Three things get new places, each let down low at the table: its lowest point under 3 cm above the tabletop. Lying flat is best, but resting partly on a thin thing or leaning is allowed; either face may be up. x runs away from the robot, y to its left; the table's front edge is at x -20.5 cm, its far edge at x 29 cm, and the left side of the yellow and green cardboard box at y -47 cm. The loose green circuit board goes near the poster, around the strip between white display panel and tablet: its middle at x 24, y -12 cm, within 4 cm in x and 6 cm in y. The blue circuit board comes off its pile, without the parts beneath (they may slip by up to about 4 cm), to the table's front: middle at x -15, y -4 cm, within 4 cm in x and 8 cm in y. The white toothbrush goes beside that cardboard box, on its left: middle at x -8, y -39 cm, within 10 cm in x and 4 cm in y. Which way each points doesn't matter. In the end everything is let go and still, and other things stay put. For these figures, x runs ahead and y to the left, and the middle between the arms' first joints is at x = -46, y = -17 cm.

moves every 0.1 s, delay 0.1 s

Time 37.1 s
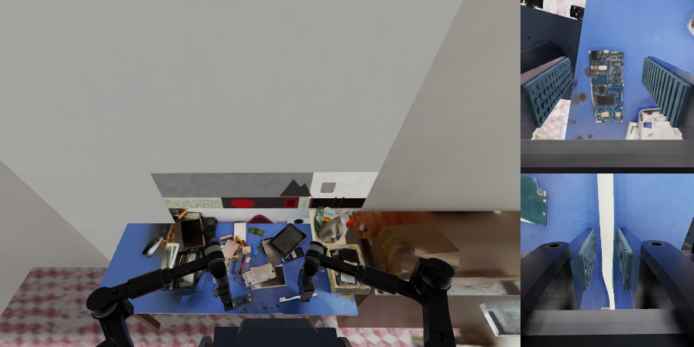C546 R542820345502600500513500401016 L455805337500600500476500597061

R500500500500500500494
R500500500500500501495
R500500500500500500495
R500500500500500500495
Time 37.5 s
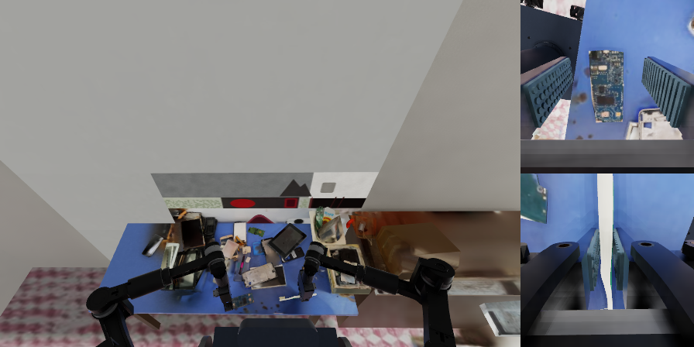C546 R542820345501600500513500401011 L455805337500600500476500597061

R500500500500500500506
R501495500
R499489500
R500487501
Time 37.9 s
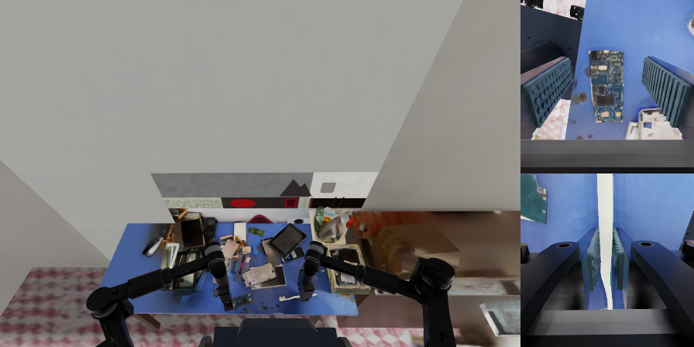C546 R542819345501600500513500401011 L455805337500600500476500597061

R500487500
R500493500
hold
hold
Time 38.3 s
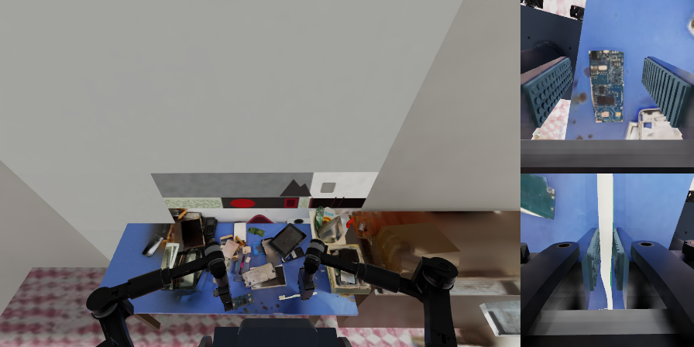C546 R541815345501600500513500401011 L455805337500600500476500597061

hold
R503500502500497500500
R506500503500494501500
R509500504500492501500
R511500505500491500500
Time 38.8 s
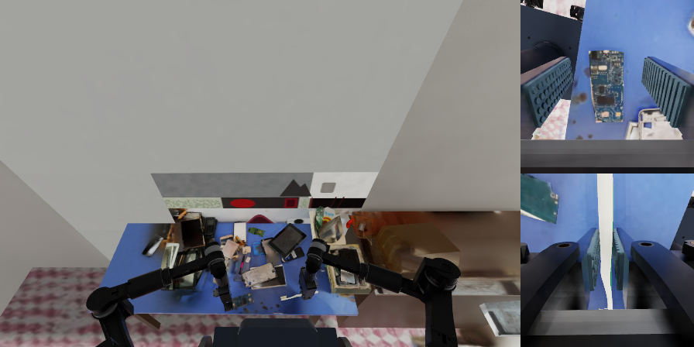C546 R543815345501600500520500402011 L455805337500600500476500597061

R511500505500490500500
R511500506500490500500
R512500506500491500500
R512500505500490500500
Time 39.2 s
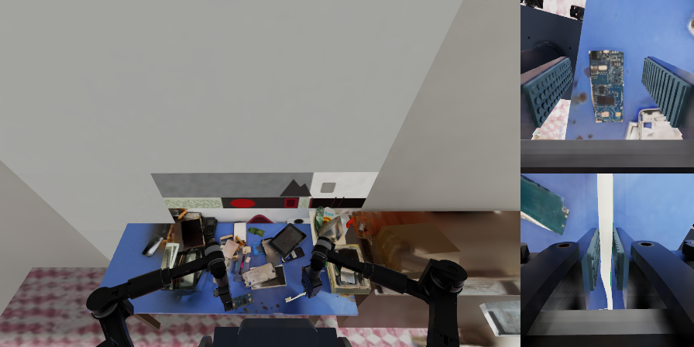C546 R548815348501600500535499406011 L455805337500600500476500597061

R511500505500490500500
R511500505500490500500
R512499505500490500500
R512500506500490500500
